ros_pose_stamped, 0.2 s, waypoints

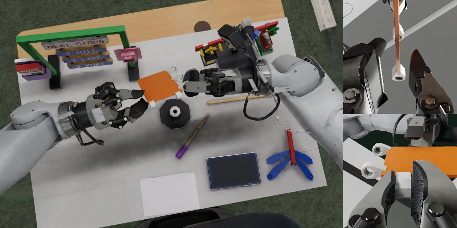R 429 -42 309, 3 98 18, 55 13 -82, 13. L 417 58 299, 4 -98 18, 81 14 56, 17. Camera 225 27 1186, 17 -3 -99, -17 -98 0
right_pose: {position: {x: 0.4285, y: -0.0420, z: 0.3088}, orientation: {x: -0.617, y: -0.173, z: -0.232, w: 0.732}}
right_gripper: {position: 0.0127}
left_pose: {position: {x: 0.4168, y: 0.0579, z: 0.2993}, orientation: {x: 0.561, y: 0.309, z: -0.340, w: 0.688}}
left_gripper: {position: 0.0174}

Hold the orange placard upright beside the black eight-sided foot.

right_pose: {position: {x: 0.4294, y: -0.0421, z: 0.3094}, orientation: {x: -0.618, y: -0.170, z: -0.232, w: 0.731}}
right_gripper: {position: 0.0000}
left_pose: {position: {x: 0.4164, y: 0.0415, z: 0.3039}, orientation: {x: 0.561, y: 0.305, z: -0.341, w: 0.690}}
left_gripper: {position: 0.0161}
